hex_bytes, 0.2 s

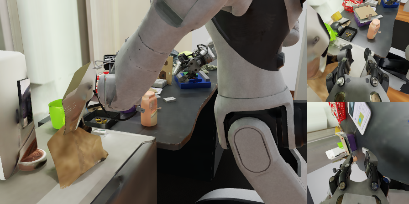R 113 455 1544, -80 55 -25, 55 83 9, 36. L -102 363 995, -9 42 90, 100 0 9, 34. Camera 543, 0 35 94, 100 1 0

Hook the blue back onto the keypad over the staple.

8E88AA70B6AA853843B33800800800800800800B8F
